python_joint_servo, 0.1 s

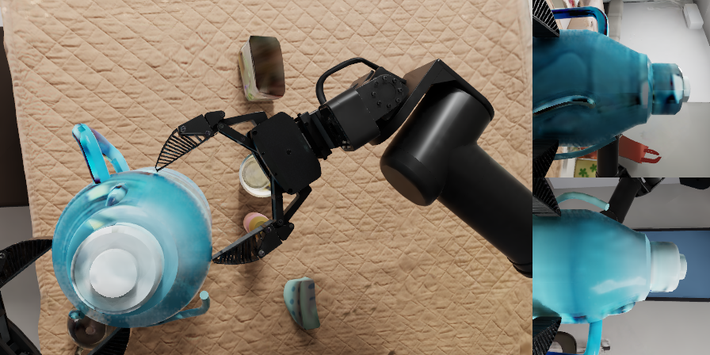R joints -33 -12 56 -86 -29 3 69, 253 215 332, -53 85 0, 85 53 1, 104. L joints 61 19 35 -119 43 -23 -70, 200 289 330, 64 -77 0, -77 -64 0, 105. Camera 297 200 856, 0 -15 -99, 0 -99 15
right.servo_j([-0.570, -0.203, 0.973, -1.504, -0.515, 0.044, 1.204])
right.gripper.move(0.104)
left.servo_j([1.056, 0.333, 0.605, -2.077, 0.742, -0.409, -1.218])
left.gripper.move(0.105)

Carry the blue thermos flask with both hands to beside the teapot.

right.servo_j([-0.553, -0.161, 1.000, -1.382, -0.498, -0.068, 1.234])
right.gripper.move(0.088)
left.servo_j([0.985, 0.353, 0.518, -1.963, 0.712, -0.490, -1.228])
left.gripper.move(0.088)
